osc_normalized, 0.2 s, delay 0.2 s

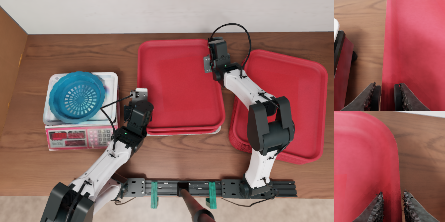R 538 -141 111, 69 -8 -72, 6 -98 16, 16. L 328 178 142, 81 13 -57, 3 -98 -18, 13. Camera 32 45 916, 31 2 -95, 1 -100 -2

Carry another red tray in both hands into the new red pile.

[0.004, -0.061, 0.122, 0.000, -0.051, -0.009, 1.00, 0.001, -0.039, 0.028, -0.005, -0.006, -0.003, 1.00]
